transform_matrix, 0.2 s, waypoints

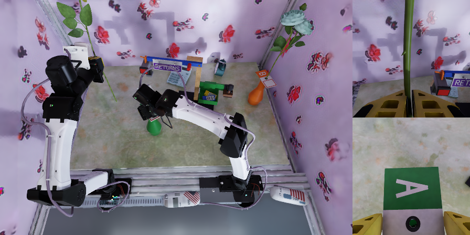R 287 98 223, 51 31 -80, 52 -86 0, 57. L 349 261 460, 97 -18 -19, -18 -98 0, 4. Camera -188 -22 942, 51 1 -86, -2 -100 -2
right matrix: 0.685 0.517 0.513 0.287 0.412 -0.856 0.313 0.098 0.601 -0.003 -0.799 0.223; gripper: 0.057
left matrix: 0.183 -0.182 0.966 0.349 -0.029 -0.983 -0.179 0.261 0.983 0.005 -0.186 0.460; gripper: 0.004

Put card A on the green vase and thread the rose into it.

right matrix: 0.679 0.514 0.525 0.292 0.402 -0.858 0.321 0.103 0.615 -0.007 -0.789 0.224; gripper: 0.046
left matrix: 0.114 -0.208 0.972 0.353 -0.023 -0.978 -0.206 0.256 0.993 0.001 -0.116 0.478; gripper: 0.000
